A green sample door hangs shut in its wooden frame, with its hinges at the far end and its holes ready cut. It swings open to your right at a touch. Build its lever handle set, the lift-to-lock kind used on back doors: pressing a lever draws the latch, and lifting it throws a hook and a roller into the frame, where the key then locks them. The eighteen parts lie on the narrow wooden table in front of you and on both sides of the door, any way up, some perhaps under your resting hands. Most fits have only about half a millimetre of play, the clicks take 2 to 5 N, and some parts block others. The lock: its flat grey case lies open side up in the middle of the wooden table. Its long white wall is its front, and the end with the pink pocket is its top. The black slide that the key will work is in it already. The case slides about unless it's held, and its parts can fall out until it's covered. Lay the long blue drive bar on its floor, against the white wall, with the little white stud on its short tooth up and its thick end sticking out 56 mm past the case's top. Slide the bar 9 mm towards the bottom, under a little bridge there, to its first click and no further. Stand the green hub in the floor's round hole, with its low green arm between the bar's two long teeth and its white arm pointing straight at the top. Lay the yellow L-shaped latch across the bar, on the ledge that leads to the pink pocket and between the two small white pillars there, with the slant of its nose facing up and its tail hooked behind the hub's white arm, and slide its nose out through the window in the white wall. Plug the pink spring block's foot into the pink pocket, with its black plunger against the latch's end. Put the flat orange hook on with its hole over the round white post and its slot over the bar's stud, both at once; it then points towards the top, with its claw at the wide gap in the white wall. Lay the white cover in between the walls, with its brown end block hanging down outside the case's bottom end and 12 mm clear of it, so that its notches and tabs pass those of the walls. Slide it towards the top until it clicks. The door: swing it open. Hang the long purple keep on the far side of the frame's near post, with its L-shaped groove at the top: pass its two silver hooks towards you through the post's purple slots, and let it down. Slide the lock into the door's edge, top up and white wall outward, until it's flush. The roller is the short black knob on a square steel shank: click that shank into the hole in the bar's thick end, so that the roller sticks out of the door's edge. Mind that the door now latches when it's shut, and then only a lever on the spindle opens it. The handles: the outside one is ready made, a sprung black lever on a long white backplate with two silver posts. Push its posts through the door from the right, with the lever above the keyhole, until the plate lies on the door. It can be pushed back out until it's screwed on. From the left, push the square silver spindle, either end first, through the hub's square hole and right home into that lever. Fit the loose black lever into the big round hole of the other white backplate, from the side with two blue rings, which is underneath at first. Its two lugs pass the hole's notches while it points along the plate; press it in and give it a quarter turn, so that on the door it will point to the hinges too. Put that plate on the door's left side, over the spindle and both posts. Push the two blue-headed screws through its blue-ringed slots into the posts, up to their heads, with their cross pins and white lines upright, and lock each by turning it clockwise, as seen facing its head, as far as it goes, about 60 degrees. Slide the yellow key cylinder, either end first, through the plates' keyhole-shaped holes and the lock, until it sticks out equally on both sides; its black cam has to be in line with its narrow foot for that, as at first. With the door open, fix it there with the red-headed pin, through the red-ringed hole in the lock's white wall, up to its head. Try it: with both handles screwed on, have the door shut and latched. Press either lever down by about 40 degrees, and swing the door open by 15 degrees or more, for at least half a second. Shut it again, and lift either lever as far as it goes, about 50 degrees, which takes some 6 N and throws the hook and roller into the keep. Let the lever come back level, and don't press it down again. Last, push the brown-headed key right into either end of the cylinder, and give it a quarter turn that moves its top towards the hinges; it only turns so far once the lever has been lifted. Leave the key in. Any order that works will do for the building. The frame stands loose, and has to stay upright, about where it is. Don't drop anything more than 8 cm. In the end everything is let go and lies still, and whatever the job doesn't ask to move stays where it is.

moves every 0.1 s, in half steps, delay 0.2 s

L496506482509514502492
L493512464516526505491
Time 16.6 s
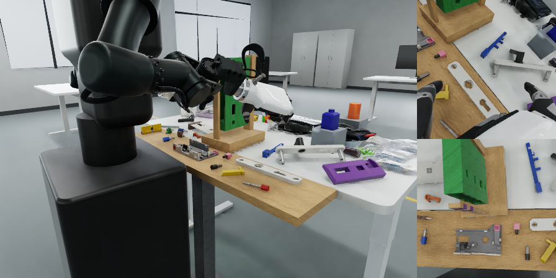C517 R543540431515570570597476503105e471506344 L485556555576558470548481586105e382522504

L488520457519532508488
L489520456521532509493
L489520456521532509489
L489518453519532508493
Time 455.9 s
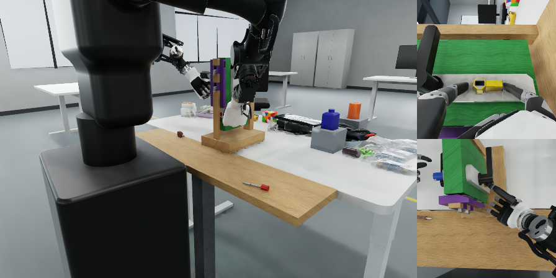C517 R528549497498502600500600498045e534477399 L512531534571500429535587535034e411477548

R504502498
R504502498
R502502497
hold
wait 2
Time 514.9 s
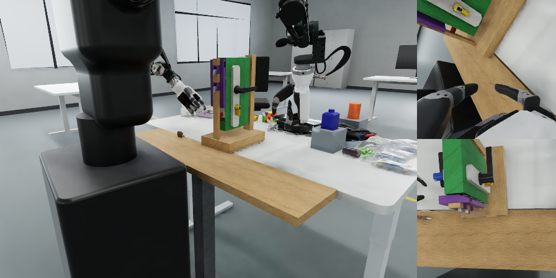C517 R554545451440561552571570500022e533443400 L491553533550538422559551563039e426459545

L456546498531516494500
L454546497529516495500e475532509
L454546497529516495500e470534509
L455544503529512495500
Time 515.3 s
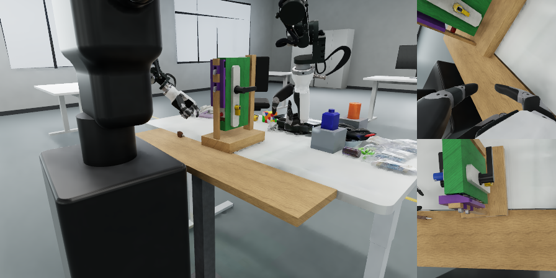C517 R554545451440561552571570500022e533443400 L482562533542554427569533564038e425463546

L471526498515508497500
L475524496514508498500
L476526501519510495500e473526505
L471530498518510496500e468530505
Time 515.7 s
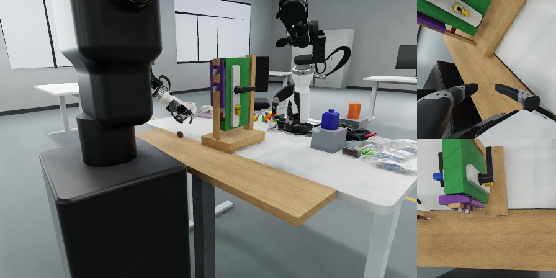C517 R554545451440561552571570500022e533443400 L475569533538564434575520563038e421469547

L483518505510502497500
L488514503508502499500
L489512504511504499500
L486514499508504499500e475516503
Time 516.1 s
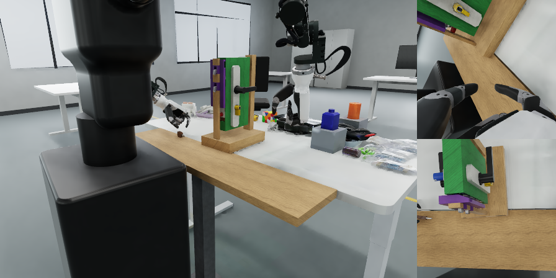C517 R554545451440561552571570500022e533443400 L471574533536570439579511560038e417473547

L487512500507504498500e466516504
L489512507507500498500
L491510505508502499500
L490510503507504501500
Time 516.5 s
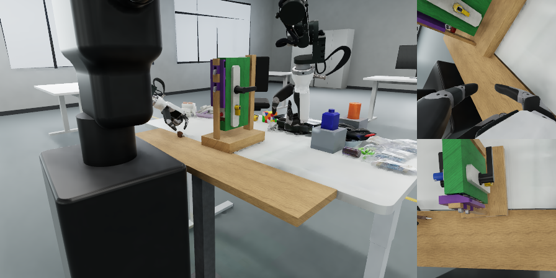C517 R554545451440561552571570500022e533443400 L468576533535573442581507558038e414476547

L492510501506502499500e476512501
L494506501e476510501
L498502506
hold
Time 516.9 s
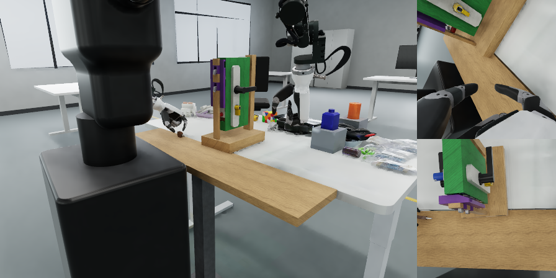C517 R554545451440561552571570500022e533443400 L467578533534576444583503556038e412478547

hold
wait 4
L501506498
L502510497
L502514494
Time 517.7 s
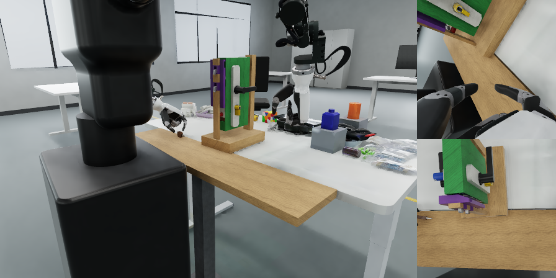C517 R554545451440561552571570500022e533443400 L467578533535576445582503557037e411478547

L502514497
L502510497e481514498
L502510494e477514500
L501512498
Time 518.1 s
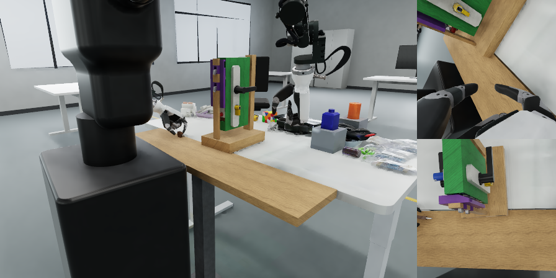C517 R554545451440561552571570500022e533443400 L467581532535576445582503557037e411481547

L500514497
L500508497
hold
Le489502501
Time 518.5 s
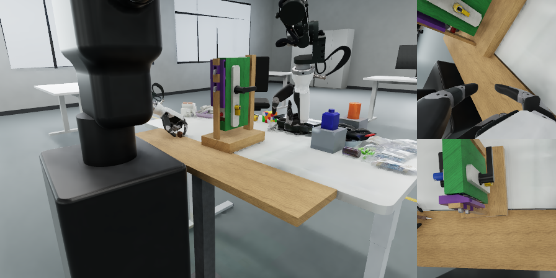C517 R554545451440561552571570500022e533443400 L467583532535576445582503557037e409483546

Le489502501
hold
hold
hold
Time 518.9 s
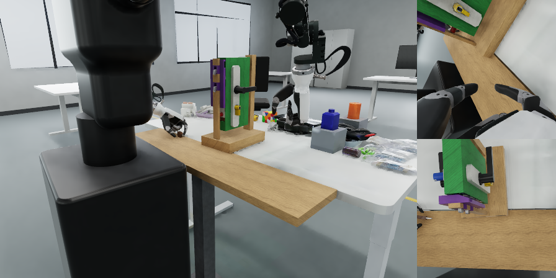C517 R554545451440561552571570500022e533443400 L467583532535576445582503557037e408484546

hold
L503500500500502500466
L500500500500500500466
L500500500500500500495
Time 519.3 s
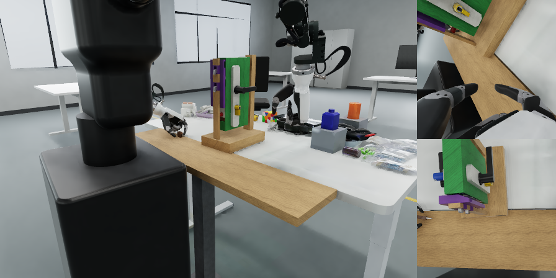C517 R554545451440561552571570500022e533443400 L467583532535576445582503557024e408484546

L498500499500500500495
L498500499500500500495
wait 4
L506468499
L511434499
L547412502501494498495
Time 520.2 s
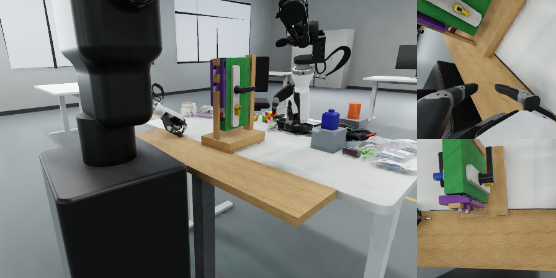C517 R554545451440561552571570500022e533443400 L467582532535576445582503557010e408482547

L571410500501488498495
L586408497500488497495e503450505
L586410497500488497495e500458503
L586408497498488496495
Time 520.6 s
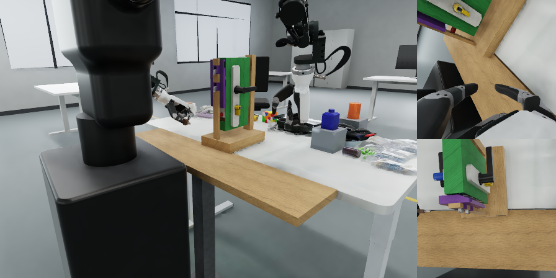C517 R554545451440561552571570500022e533443400 L476567531537576447579504562010e409471549

L585410493498488496495
L563440488500494497495
L536472483
L517494488e503510500
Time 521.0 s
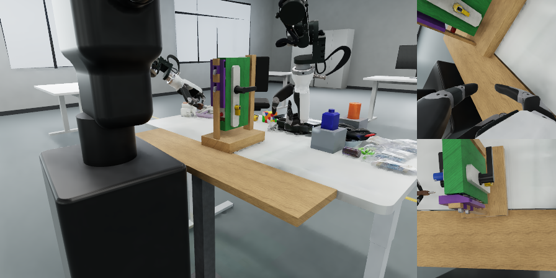C517 R554545451440561552571570500022e533443400 L492551531543575450573504568010e411464549

L515494491e497514500
L511496493
L511496493
L512496491500498500495
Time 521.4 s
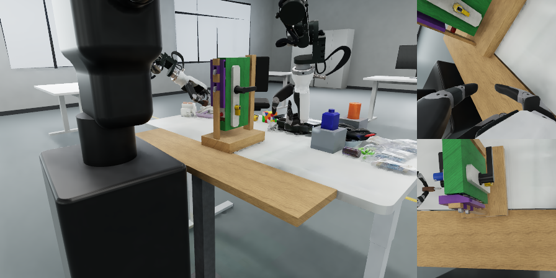C517 R554545451440561552571570500022e533443400 L496548529543575450573504568010e413464549

L513494493e498514499
L509496495e494514501
hold
hold
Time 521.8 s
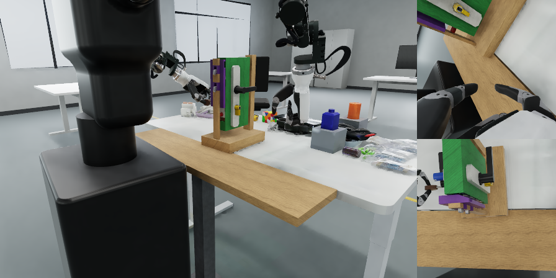C517 R554545451440561552571570500022e533443400 L498547527544575451572503569010e413465549

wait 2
L508500493
L513500487
L515500484497500500495
L514498488
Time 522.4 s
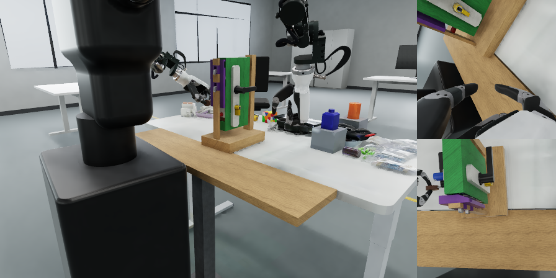C517 R554545451440561552571570500022e533443400 L499548526543575451572504569010e414466549

L513498490
L511496489e501514498
L513496490e498516499
L509500489499500502495
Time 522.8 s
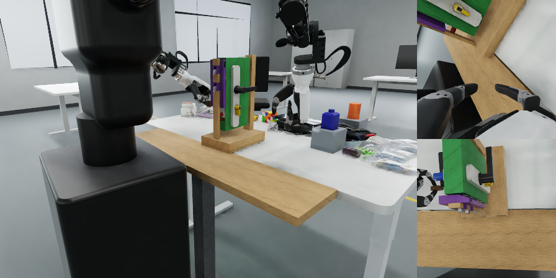C517 R554545451440561552571570500022e533443400 L501548524543575450572505569010e416467548

L505502491
L502500497
hold
hold
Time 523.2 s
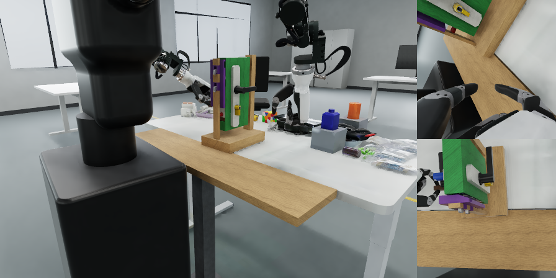C517 R554545451440561552571570500022e533443400 L502548522543575450572506569010e416469548

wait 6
L504500495
L509500492
L510500490
L508498493
L505498497
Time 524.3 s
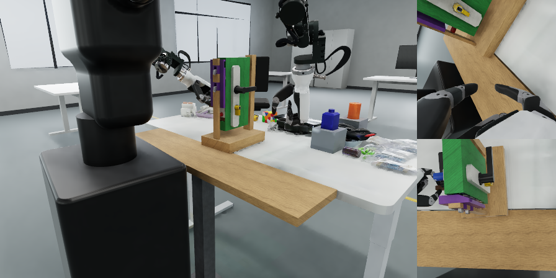C517 R554545451440561552571570500023e533443400 L503548521543575450572505569010e417469548

L504498498
L505500497
L505500494e498510499
L505500494e498510499
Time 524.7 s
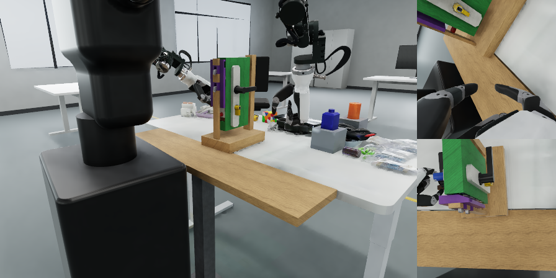C517 R554545451440561552571570500023e533443400 L504548520543575450572505569010e419470547

L506502492497500500495
L507500491
L507500491
L507500491
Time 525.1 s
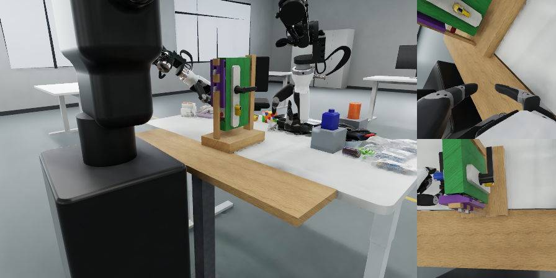C517 R554545451440561552571570500023e533443400 L506547519543575449572506569010e419471547

L509500492
L510500490
L508498493
L505498494
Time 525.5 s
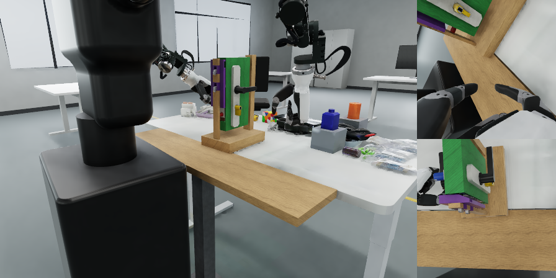C517 R554545451440561552571570500023e533443400 L507548518542575449572506569010e421472547

L504498495
L504498495500502497495
L504498498
hold
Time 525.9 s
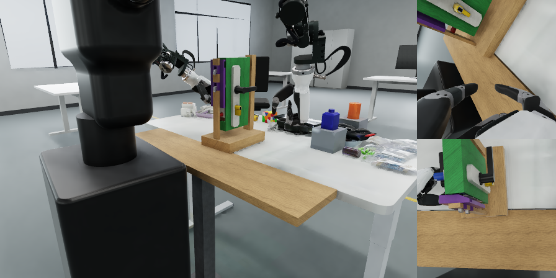C517 R554545451440561552571570500023e533443400 L508548517543575449572506569010e422472546

hold
hold
L501498498490500510495
L501498498481500518495
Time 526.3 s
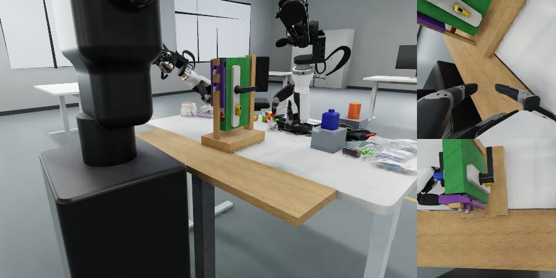C517 R554545451440561552571570500023e533443400 L508547517543574449573506569010e422472546

L503496500478502521495
L503496500478502521495
L503496500478500521495
L503496500480500520495e522474495
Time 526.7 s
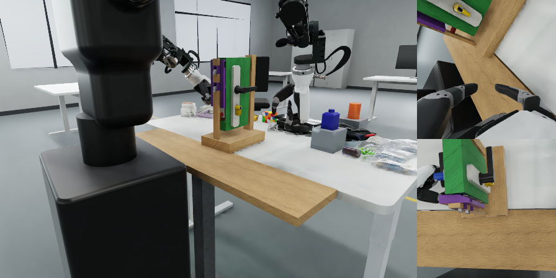C517 R554545451440561552571570500023e533443400 L508548516533572439571524566010e422470546

L503496500478500518495e527474491
L504496501478502521495
L503498500478500521495
L503498500478500521495
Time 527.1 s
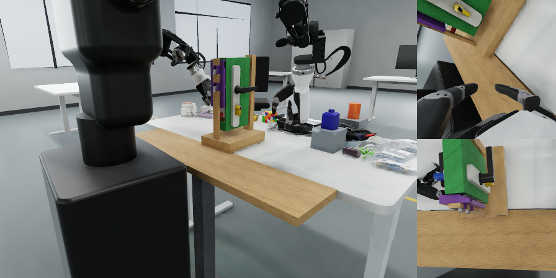C517 R554545451440561552571570500023e533443400 L508547516523565427565545561010e426467545

L503498500478500521495e536492483
L503498500478500521495e542490479
L504498501485502516495
L504498501490502510495
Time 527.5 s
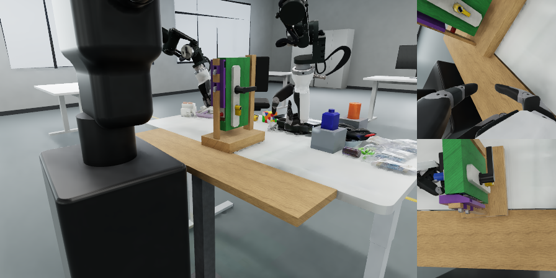C517 R554545451440561552571570500023e533443400 L508547516514555417556564552010e431466543

L503498500491500508495
L501500498490498510495e525494484
L501500498493500505495e520490488
hold
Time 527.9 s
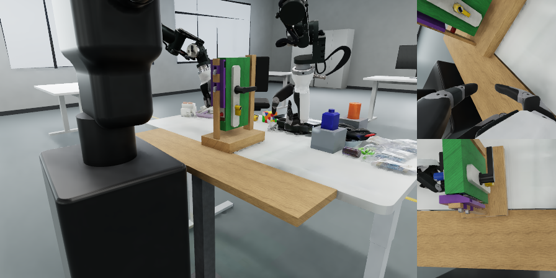C517 R554545451440561552571570500023e533443400 L508547516509548413551573546010e436467540

hold
hold
hold
hold
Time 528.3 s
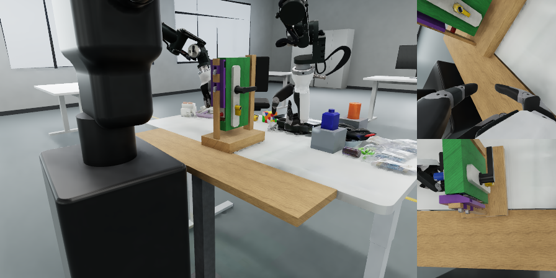C517 R554545451440561552571570500023e533443400 L508547516508547412550574544010e438466539

hold
L501500498500500500521
L501500498500500500521e505492497
L501500498500500500513
L498500503502500501505
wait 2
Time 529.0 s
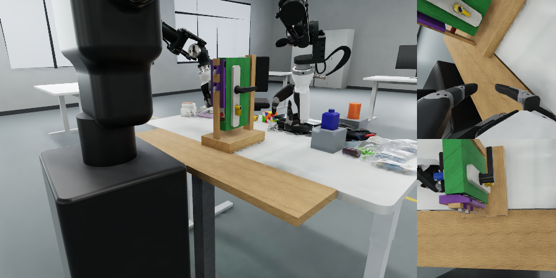C517 R554545451440561552571570500023e533443400 L509547516508547412550574544019e439465539

hold
L499500502492488494500
L500500500484476485500
L494504501481472482500
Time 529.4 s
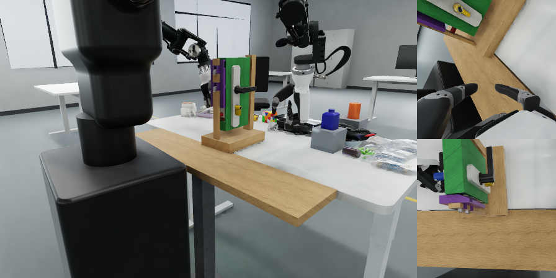C517 R554545451440561552571570500023e533443400 L509547516510547412550574545020e438465539

L492504497482472484500
L494504498482472484500e461510517
L494504498481472482500
L493508499482472484500
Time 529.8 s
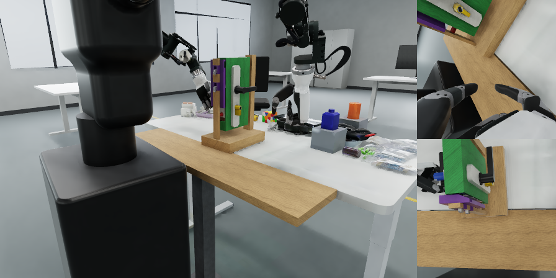C517 R554545451440561552571570500023e533443400 L509546517532533411551573546020e429467544

L491506498481472485500
L494504498481474485500
L494506498482472484500
L494506498481472482500
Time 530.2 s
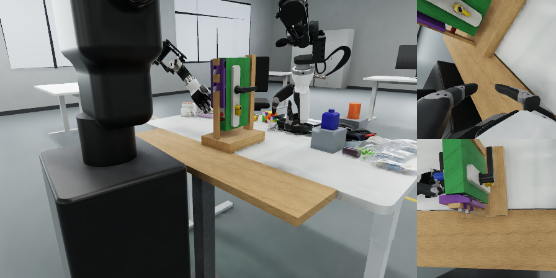C517 R554545451440561552571570500023e533443400 L509546517553517417551572547020e422471546

L492506497480472484500
L496506499481472485500
L495506496482472484500
L495508496481472482500
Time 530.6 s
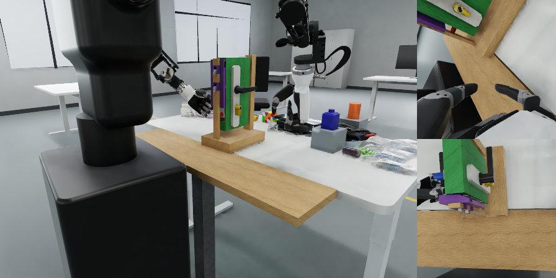C517 R554545451440561552571570500023e533443400 L509546517570499428551571548020e416478547

L494508495480472484500
L494508495481472485500
L495506493482474484500
L497506495481474482500
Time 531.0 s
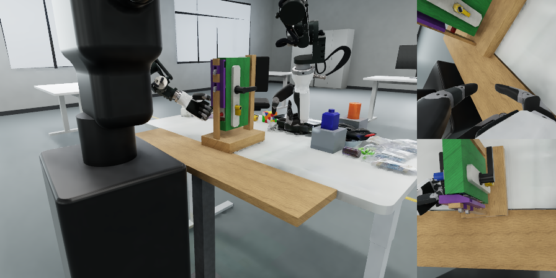C517 R554545451440561552571570500023e533443400 L509546517581481445550570550020e413486545

L497508498480472484500
L497508498489482491500
L495508496496494499500e487520490
Le488508496
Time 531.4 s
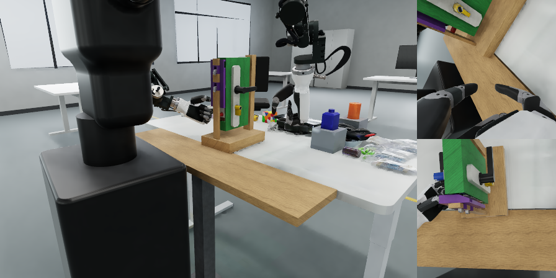C517 R554545451440561552571570500023e533443400 L509546517586465464550570551020e411495541

L497504500
hold
hold
hold
